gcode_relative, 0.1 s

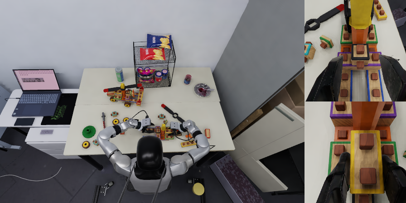R 281 -141 54, -1 71 -71, 100 2 0, 31. L 281 -19 117, 2 -86 -51, -100 -2 -1, 45. Camera -157 8 1169, 53 -2 -85, -1 -100 2

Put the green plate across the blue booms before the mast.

T1 G91 G1 X-0.7 Y-0.1 Z-2.5 A-0.3 B0.4 C-0.2 S0.0
T2 G91 G1 X0.0 Y0.0 Z0.0 A0.0 B0.0 C0.0 S45.3
